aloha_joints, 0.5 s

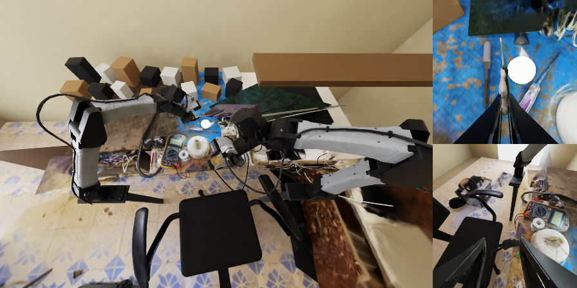R joints 68 96 76 -23 -35 -30, 85 -37 216, -30 77 -56, 93 37 2, 50. L joints -41 133 104 -28 12 17, 410 86 56, 26 -52 -81, -88 -47 1, 12. Camera -68 -34 657, 45 -2 -89, -1 -100 1
[-0.716, 2.320, 1.821, -0.489, 0.214, 0.296, 0.12, 1.178, 1.669, 1.318, -0.402, -0.605, -0.515, 0.51]

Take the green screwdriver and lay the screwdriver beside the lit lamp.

[-0.706, 2.380, 1.781, -0.402, 0.198, 0.296, 0.00, 1.179, 1.646, 1.292, -0.397, -0.590, -0.502, 0.51]
